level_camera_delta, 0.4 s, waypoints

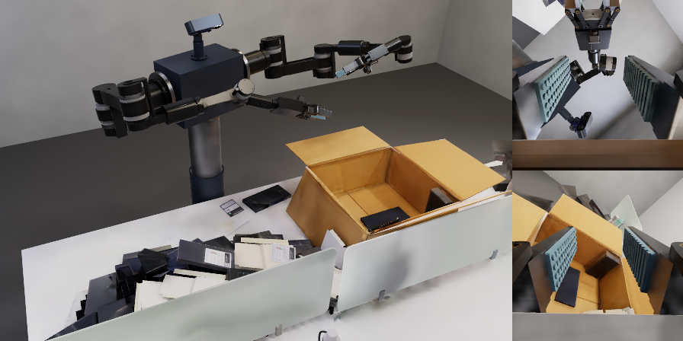R 261 867 1636, 94 30 16, 32 -62 -72, 42. L 335 750 1773, -80 17 -57, 34 -66 -67, 48. Camera 1344, 0 56 83, 100 0 0

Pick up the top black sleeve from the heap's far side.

R516564397481517509501 L500500500500500500501
